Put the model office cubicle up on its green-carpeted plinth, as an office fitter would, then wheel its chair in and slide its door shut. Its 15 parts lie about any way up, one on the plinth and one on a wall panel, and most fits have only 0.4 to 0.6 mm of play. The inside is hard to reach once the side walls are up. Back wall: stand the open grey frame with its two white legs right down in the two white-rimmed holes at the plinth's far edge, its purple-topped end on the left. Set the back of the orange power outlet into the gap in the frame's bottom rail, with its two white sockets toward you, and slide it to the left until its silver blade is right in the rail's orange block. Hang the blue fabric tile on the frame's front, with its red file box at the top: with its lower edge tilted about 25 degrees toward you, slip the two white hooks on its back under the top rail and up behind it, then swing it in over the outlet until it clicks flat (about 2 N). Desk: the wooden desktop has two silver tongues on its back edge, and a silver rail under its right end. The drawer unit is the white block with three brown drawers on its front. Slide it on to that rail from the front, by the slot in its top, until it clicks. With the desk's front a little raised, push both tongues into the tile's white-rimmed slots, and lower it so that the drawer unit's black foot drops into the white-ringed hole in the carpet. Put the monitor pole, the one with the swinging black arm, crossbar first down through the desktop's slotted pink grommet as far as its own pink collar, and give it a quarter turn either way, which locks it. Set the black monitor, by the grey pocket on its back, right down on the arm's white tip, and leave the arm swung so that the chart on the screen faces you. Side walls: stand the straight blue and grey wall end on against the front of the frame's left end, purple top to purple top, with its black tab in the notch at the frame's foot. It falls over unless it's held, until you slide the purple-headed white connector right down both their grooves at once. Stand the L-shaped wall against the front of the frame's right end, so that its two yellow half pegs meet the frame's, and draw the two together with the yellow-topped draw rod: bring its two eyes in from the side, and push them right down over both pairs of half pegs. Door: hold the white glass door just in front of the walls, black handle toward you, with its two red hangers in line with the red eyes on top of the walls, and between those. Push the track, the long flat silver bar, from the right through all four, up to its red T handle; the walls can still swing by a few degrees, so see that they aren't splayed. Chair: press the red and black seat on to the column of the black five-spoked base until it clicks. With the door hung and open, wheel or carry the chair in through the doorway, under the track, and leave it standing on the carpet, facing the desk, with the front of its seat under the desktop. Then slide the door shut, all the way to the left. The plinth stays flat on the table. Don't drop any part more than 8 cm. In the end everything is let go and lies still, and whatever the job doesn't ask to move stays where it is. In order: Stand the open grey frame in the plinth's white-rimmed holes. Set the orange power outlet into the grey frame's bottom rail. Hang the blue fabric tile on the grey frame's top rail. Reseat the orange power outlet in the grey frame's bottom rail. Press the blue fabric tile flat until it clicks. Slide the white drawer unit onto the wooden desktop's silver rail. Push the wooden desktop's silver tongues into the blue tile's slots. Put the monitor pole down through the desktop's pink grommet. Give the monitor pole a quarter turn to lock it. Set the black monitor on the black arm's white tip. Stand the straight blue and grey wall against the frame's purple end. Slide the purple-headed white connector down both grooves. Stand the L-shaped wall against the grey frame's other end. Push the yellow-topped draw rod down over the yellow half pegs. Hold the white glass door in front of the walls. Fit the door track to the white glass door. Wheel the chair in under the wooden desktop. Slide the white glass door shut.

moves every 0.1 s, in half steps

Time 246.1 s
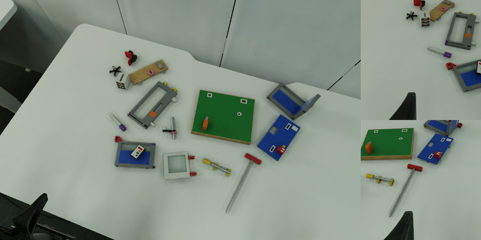C566 R564615218513554583598504482100 L424612263525556579595503468100

L509486514487494493460
L517472526474490485460
L526464542466484479460
L532464549463482476471
L537472557462480479484
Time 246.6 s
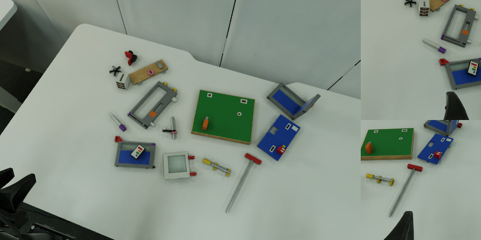C566 R565615218513554583598504482100 L427607269524568570597490477039

L541476564462478479495
L542486573462478480500
L545492576464476478500
L546502580464476480500
L547508582467474481500
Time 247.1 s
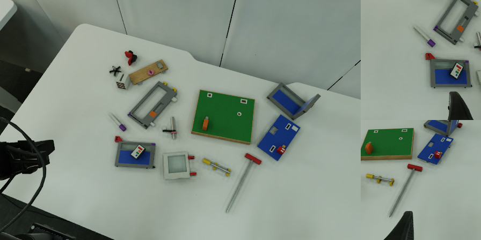C566 R565615218513554583598504482100 L435605284523582552597475496036

L534508561477480486500
L533514559477480488500
L537522564475480489500
L535522558477482488500
L537530557478482490500
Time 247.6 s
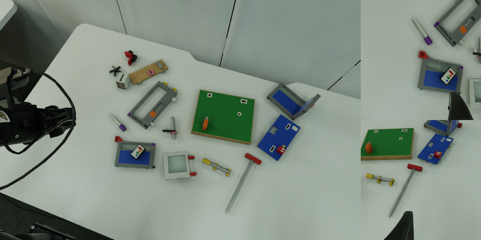C566 R564615218513554583598504482100 L441609296521589541595471513036

L538536561476480491500
L536534560478480490500
L538542559478478490500
L538548559479478492500
L536550556479478492500
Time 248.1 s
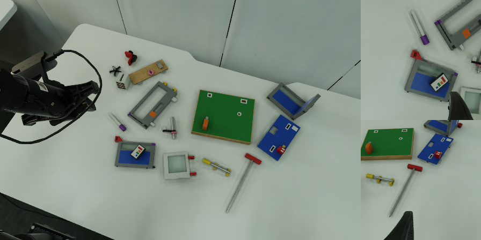C566 R564615218513554583598504482100 L447618309520594527590472532036

L536556554479478494500
L535562552477478495500
L535564552477478495500
L534570548477478495500
L533572544480476496500
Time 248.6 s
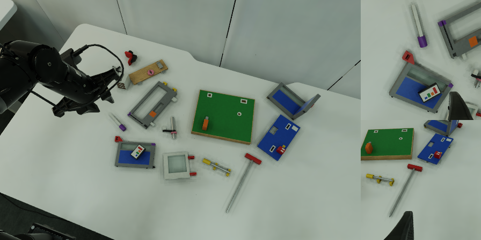C566 R564615218513554583598504482100 L453631319518597515584477549036

L532576540478476497500
L524552528486484496500
L522554524487484498500
L524562524485482499500
L526576529481478500500
